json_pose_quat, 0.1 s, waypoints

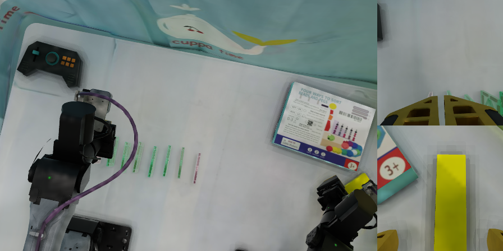R 219 -362 47, 46 -40 -80, -68 -74 -2, 61. L 265 229 172, 47 1 -88, 0 -100 0, 0. Camera 220 32 1087, 9 1 -100, 20 -98 1
{"right": {"position": [0.219, -0.362, 0.047], "rotation": [0.108, 0.882, -0.346, 0.301], "gripper": 0.061}, "left": {"position": [0.265, 0.229, 0.172], "rotation": [0.002, -0.970, -0.001, -0.242], "gripper": 0.000}}

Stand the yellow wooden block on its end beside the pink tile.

{"right": {"position": [0.217, -0.372, 0.049], "rotation": [0.130, 0.869, -0.359, 0.313], "gripper": 0.060}, "left": {"position": [0.266, 0.230, 0.171], "rotation": [0.003, -0.971, -0.003, -0.241]}}
